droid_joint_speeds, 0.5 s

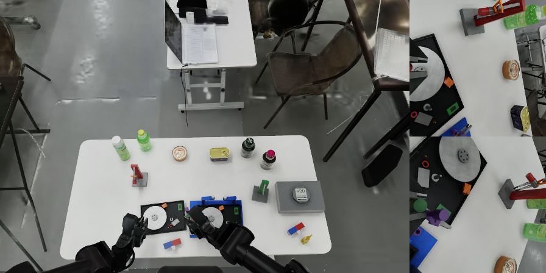R joints -30 -26 65 -88 -39 25 -10, 429 32 85, 54 54 -65, 71 -71 0, 16. L joints -36 67 -86 -111 68 -5 35, 395 220 131, 74 -21 -64, -28 -96 0, 11. Camera 70 -49 1437, 49 2 -87, 3 -100 0

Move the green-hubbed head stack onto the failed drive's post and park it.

[0.09, -0.29, -0.07, -0.13, -0.04, -0.12, 0.06, 1.00, 0.00, 0.00, 0.00, 0.00, 0.00, 0.00, 0.00, 1.00]
